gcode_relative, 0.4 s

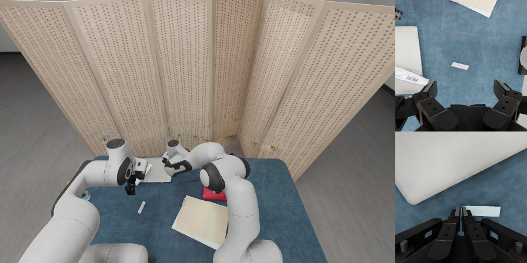R 566 75 29, 0 0 -100, 88 -47 0, 4. L 326 250 306, -3 0 -100, -100 -1 3, 85. Camera -116 -64 1161, 70 -1 -72, -1 -100 0

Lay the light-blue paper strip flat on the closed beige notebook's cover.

T1 G91 G1 X-5.8 Y-3.1 Z25.2 A0.0 B0.0 C0.0 S0.0
